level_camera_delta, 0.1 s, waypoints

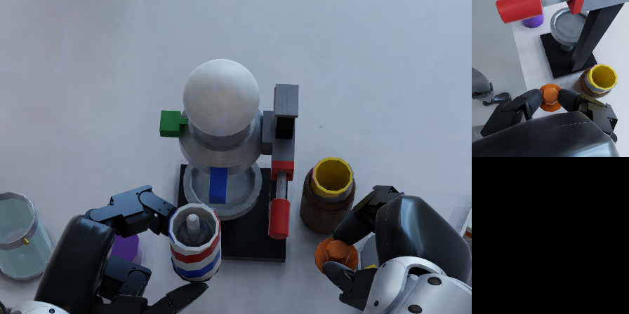R 96 783 310, -57 80 21, 33 -1 94, 18, tips -13 63 126, -14 90 123, -50 35 57. L -31 704 273, 98 16 8, -9 1 100, 34, tips 7 59 126, 9 102 133, 44 38 56. Camera 863, 0 89 46, 100 0 0

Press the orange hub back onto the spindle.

R501471483499456501482i500500500 L501499500500500500466t500500500i500500500m500500500
